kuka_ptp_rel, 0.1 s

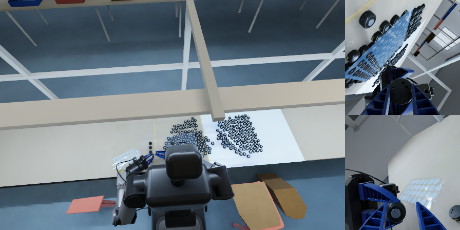R joints -20 -18 50 -64 28 -47 -5, 278 138 125, 21 98 4, 70 -12 -70, 36. L joints 27 24 8 -106 -75 -60 -118, 259 174 122, 58 -75 -32, 65 18 74, 25. Camera -95 21 1420, 49 -3 -87, -8 -100 -1

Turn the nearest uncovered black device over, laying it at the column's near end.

R: PTP_REL {A1 -1.74, A2 -0.57, A3 0.79, A4 0.51, A5 0.92, A6 -0.07, A7 0.49}
R: GRIP(36.7)
L: PTP_REL {A1 0.35, A2 0.46, A3 0.00, A4 -0.54, A5 -1.55, A6 0.18, A7 2.23}
L: GRIP(17.6)
